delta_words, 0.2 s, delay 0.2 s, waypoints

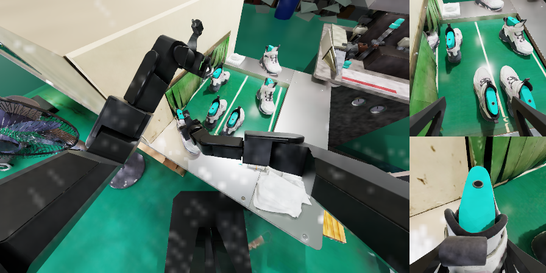R -99 507 359, -47 50 72, 84 0 54, 54. L -12 267 481, 50 61 62, 78 0 -63, 79. Base. Camera 616, 0 87 49, 100 0 0

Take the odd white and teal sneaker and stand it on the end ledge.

R right 18 up 15 near 30 tipnear 2 cw 2 tipright 1 close 31 L right 10 up 2 near 9 cw 4 open 1 B500500500
